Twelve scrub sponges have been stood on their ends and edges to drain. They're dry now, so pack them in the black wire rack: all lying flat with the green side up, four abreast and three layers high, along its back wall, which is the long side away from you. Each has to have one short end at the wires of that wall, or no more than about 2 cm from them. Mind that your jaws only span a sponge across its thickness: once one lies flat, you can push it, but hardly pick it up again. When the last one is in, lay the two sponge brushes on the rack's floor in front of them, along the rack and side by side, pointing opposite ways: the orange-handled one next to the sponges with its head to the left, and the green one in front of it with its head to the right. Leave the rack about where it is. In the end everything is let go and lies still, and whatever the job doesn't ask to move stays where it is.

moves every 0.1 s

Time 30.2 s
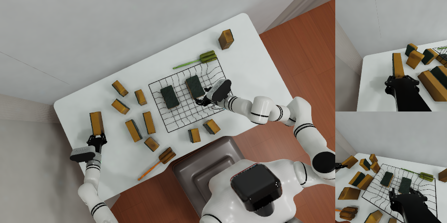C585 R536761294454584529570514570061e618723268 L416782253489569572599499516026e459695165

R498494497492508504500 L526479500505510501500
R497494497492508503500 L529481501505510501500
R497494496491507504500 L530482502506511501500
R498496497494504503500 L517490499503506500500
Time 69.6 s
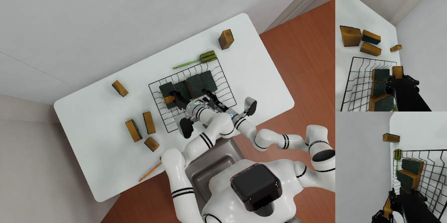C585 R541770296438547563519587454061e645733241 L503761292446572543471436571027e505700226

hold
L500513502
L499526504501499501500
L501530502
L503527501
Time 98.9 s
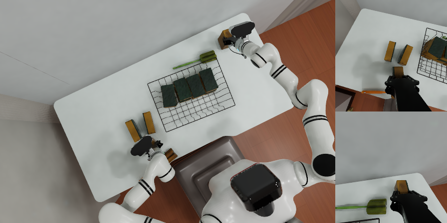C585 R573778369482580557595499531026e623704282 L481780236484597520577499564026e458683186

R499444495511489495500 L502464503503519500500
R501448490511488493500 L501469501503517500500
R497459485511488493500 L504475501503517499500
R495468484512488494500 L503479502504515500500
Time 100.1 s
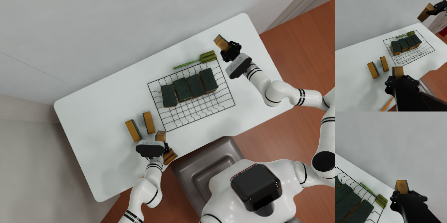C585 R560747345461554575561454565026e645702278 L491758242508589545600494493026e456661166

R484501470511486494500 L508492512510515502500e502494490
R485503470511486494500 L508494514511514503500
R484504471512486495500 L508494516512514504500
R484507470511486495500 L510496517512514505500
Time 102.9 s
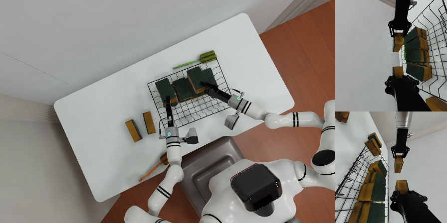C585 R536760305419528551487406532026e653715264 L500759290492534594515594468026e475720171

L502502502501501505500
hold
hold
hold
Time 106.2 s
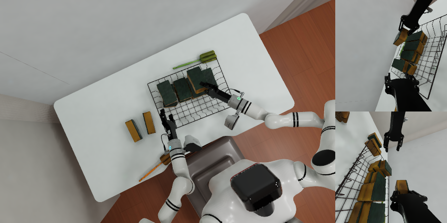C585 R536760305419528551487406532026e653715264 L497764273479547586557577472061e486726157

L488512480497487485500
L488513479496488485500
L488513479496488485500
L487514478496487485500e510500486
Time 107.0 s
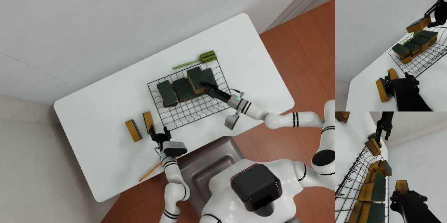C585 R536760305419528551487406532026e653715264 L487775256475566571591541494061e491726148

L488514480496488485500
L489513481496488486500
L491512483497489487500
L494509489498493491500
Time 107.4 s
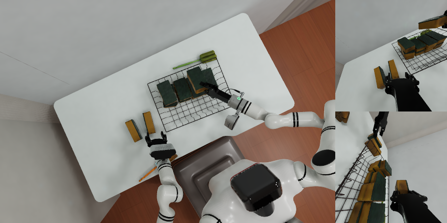C585 R536760305419528551487406532026e653715264 L483780250478574564597522508061e490724145

L494508491498494493500
L495506493498494492500
L495506493498494493500
L496505494498495494500
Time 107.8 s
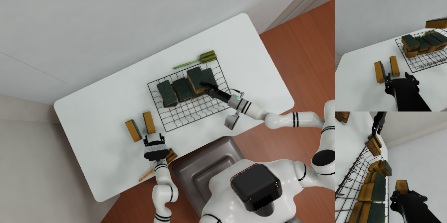C585 R536760305419528551487406532026e653715264 L481783247480578560598512516061e488723145

L498503496499497496500
L497503498499496495500
L496505498498493493500
L496506497498493492500
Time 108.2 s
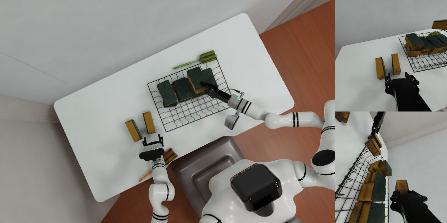C585 R536760305419528551487406532026e653715264 L480785245483581556597504524061e487723146

L499504499499495493500
L499501499500498497500
hold
hold
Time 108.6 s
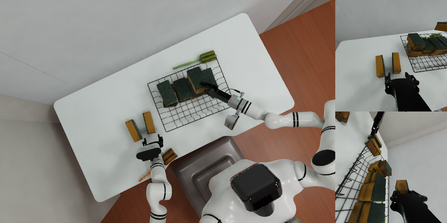C585 R536760305419528551487406532026e653715263 L480785245485582555596500527061e486723146

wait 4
R498514504500501500500
R496527508
R497530506
R498526503501501499500
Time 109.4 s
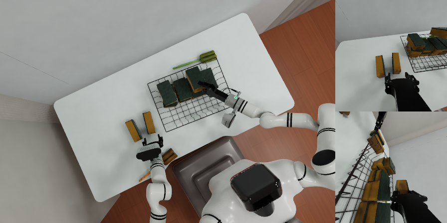C585 R535769308419529551487406532026e650720261 L480785245485582556596500527061e486723146

R499521501
R499518499
R500509500500500500518
R499502500500500500518
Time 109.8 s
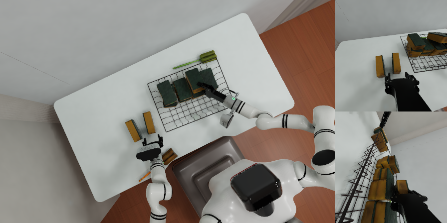C585 R535775308420529552487406532036e647723259 L480785245485582556596500527061e486723146

R499499500500500501512
hold
hold
hold
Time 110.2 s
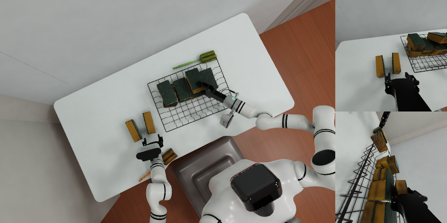C585 R535775308419528552487406532042e647723259 L480785245485582556596500527061e486723146

hold
R502501494500500500519
R504503489500500500519
R506503485500500500512
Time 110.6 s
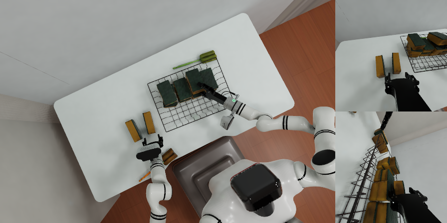C585 R536775305419528552487406531059e648723258 L480785245485582556596500527061e486723146

R507501485
R507499485
R508499485
R506487491
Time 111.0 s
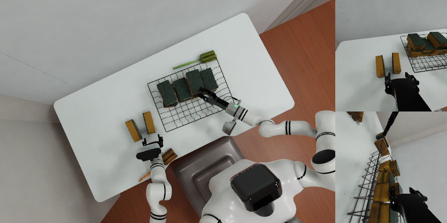C585 R538774299419528552487406531060e651723254 L480785245485582556596500527061e486723146

R504475495
R503464499e515490498
R504463499e514486505
R504479500
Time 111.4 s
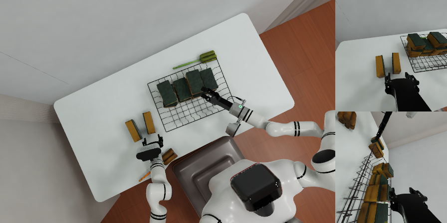C585 R538761297419528552487406531060e656720254 L480785245485582556596500527061e486723146

R502495501
R501500502
hold
hold
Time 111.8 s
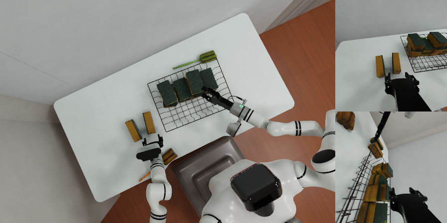C585 R539760298419528552487406532060e657719255 L480785245485582556596500527061e487723147

hold
R502498500493500504500 L499512508
R502496499486500508500 L497523516500501500500
R504497498484500508500 L499523518
R504498498483500507500 L499518517
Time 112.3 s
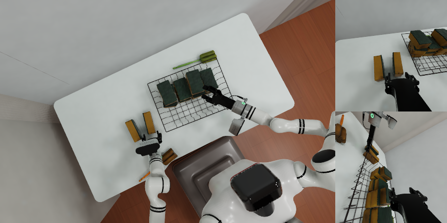C585 R539758297416529546498413550060e659717254 L478793250485582555597500526061e487725150

R504499498483500507500 L500515513500501500494
R504498498483500507500e508500490 L500513511500501500494
R505500498483500507500 L500507507500500500488
R504500498482501507500 L502502503500500500488
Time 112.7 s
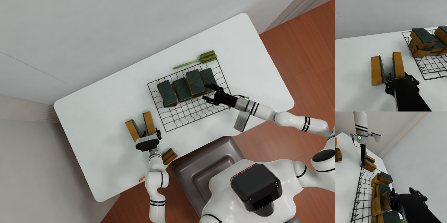C585 R540757297413530539507429570060e662717251 L478797253485582556597500526051e487726154

R504501497481501506500e504496499 L502500501500500500488
R503498498482500506500 L501500500500500500488
R504498500482500505500 L501501500500500500488
R504499498482500505500 L501501500500500500488
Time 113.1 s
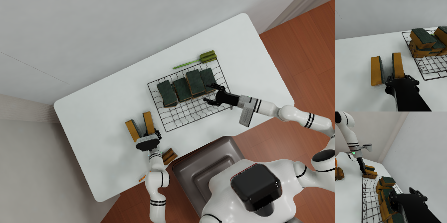C585 R541756296410532531513451586060e664715251 L478797253485582556597501526034e488727154

R503497500483500505500 L501501500500500500488
R503498499482501505500 L501500500500500500488
R502498499484501504500 L501485501503503502488
R502498499487500503500 L502470501506506504488
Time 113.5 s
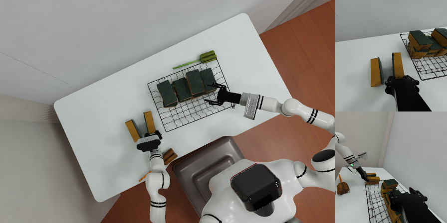C585 R542755295408532524516475595060e664712253 L479793254485580559597501523025e487726152

R502498500488500503500 L500466499506507505494
R502498500486500503500 L502467500507509506494
R502498499484500503500 L504465502509511507494
R502498500490500502500 L503477500506508505504
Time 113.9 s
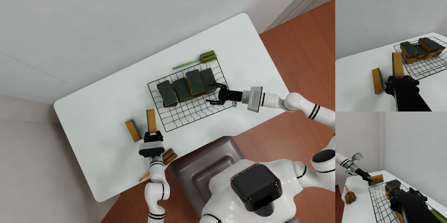C585 R543755295407532518517495598060e665710256 L480779255488571569599507510025e484721145

R502498500489500501500 L503481500507508506500
R502497499483501502500 L507476503510511508500
R503497500482501502500 L509475504511512509500
R503499499482500502500 L509479504511513509500
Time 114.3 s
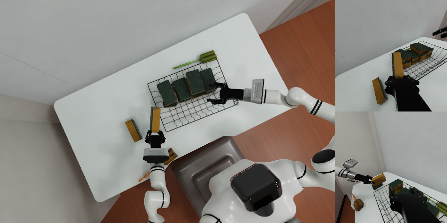C585 R544754295406533511518520596060e665706260 L485770257493559580598518496025e484716138

R502498499482500501500 L510483505511513509500
R502498499482500501500 L509485505511512509500
R502497499482500501500 L512487506511512508500
R503498499481501500500 L512488507511513509500
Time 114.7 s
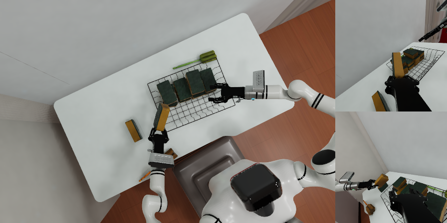C585 R545753294406533503519546587060e663702265 L490763260503545589593531482026e482712135

R502497499482501500500 L513490508511513509500
R502497500482500500500 L513491509512513509500
R502498499482500499500 L514492510512513509500
R501497500482501499500 L515493511511513509500
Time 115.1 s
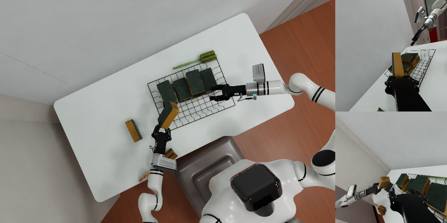C585 R546752294406533495520569570060e661698269 L495761263515531594584547472026e480712137

R501497499482500499500 L518494513512513508500
R501498499482500499500 L518495513512514508500
R501497499482500498500 L519496514512514508500
R501497499482500497500e489488513 L519496516512513509500
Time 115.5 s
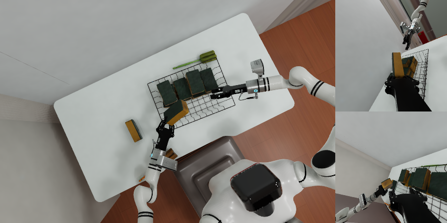C585 R547752293407533486523585548060e657695274 L502760268530518594571561466026e477715146

R501496500483501497500e488488513 L522499517512513508500
R500496500483501497500 L522500518512514508500
R500497500482500497500 L523501520512514508500
R500497500484500497500 L522500520511513507500
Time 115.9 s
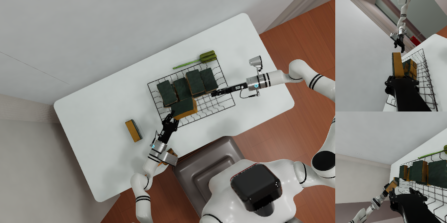C585 R548751293408533479528593523060e653692278 L510761275546508589556575465026e477720160

R498497498490500499500 L517499514508509505500
R499498498493500499500 L513499513506506503500
R500500498493500498500 L511501512505505503500
R499499500494500498500 L511501512505505503500
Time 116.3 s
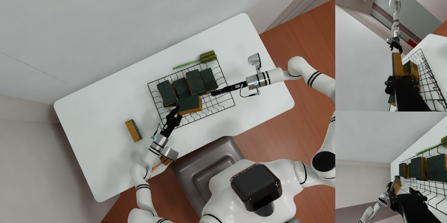C585 R548751293409533475531594512060e650691279 L514762279553503585549580466026e479723171

R499499499495500499500 L509500509504504502500
R499500499496500500500 L508499508503504502500
R500500499496500499500 L507500507503503502500
R500500499496500499500 L506500507503503502500
